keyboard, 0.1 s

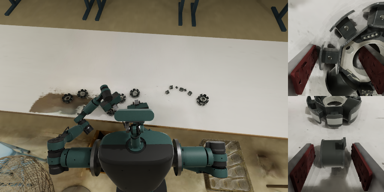R -74 1133 561, -15 63 76, 98 0 19, 39. L -248 1140 514, 6 100 -7, -74 0 -68, 43. Camera 1155, -1 88 48, 100 1 0

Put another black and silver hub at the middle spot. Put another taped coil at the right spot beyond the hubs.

R> d3 r14 s7 L> a1 r11 w2
